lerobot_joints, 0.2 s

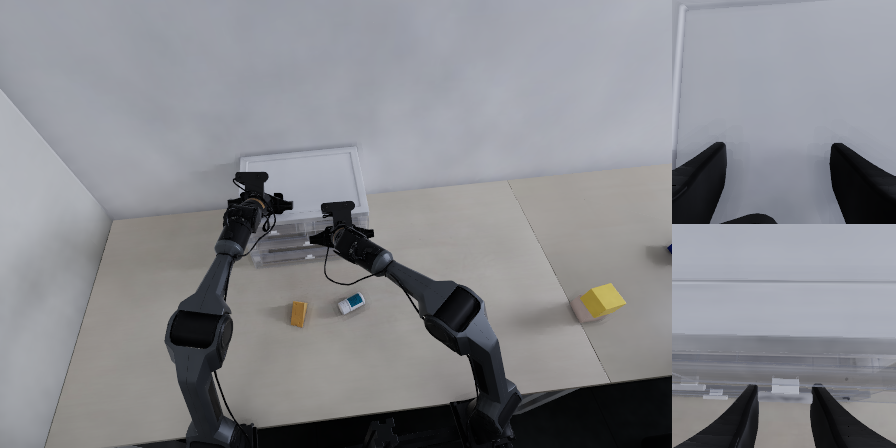R joints 34 119 -101 -31 47 56, 460 -8 181, 64 6 -76, 3 -100 -5, 29. L joints -17 113 -98 6 31 -7, 553 175 243, 75 -12 -65, -16 -99 0, 58. Camera -109 37 1043, 57 -4 -82, -10 -99 -2
{"right_j1.pos": 33.9, "right_j2.pos": 118.6, "right_j3.pos": -101.5, "right_j4.pos": -31.0, "right_j5.pos": 46.8, "right_j6.pos": 55.7, "right_grip.pos": 29, "left_j1.pos": -17.1, "left_j2.pos": 112.7, "left_j3.pos": -98.1, "left_j4.pos": 5.7, "left_j5.pos": 30.6, "left_j6.pos": -7.3, "left_grip.pos": 59}

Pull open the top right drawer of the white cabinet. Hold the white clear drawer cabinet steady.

{"right_j1.pos": 37.8, "right_j2.pos": 112.1, "right_j3.pos": -91.1, "right_j4.pos": -34.7, "right_j5.pos": 45.8, "right_j6.pos": 62.7, "right_grip.pos": 16, "left_j1.pos": -17.2, "left_j2.pos": 113.2, "left_j3.pos": -98.1, "left_j4.pos": 6.5, "left_j5.pos": 31.8, "left_j6.pos": -8.2, "left_grip.pos": 58}
